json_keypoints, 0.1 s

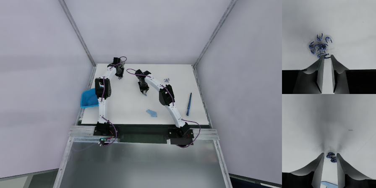R 383 -1 19, 12 3 -99, 32 -95 1, 29. L 555 243 42, 50 -12 -86, -22 -97 1, 18. Camera -161 13 952, 49 2 -87, 3 -100 0
{"right": {"points": [368.7, -4.9, 137.9, 375.3, 22.1, 18.6, 391.0, -23.9, 19.0]}, "left": {"points": [495.2, 257.8, 145.1, 551.0, 224.6, 42.5, 559.4, 261.3, 42.1]}}

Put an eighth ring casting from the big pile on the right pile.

{"right": {"points": [370.5, -5.9, 132.4, 375.5, 20.7, 13.0, 391.2, -25.4, 13.3]}, "left": {"points": [499.0, 252.9, 136.3, 556.6, 230.2, 33.0, 560.8, 249.8, 33.0]}}
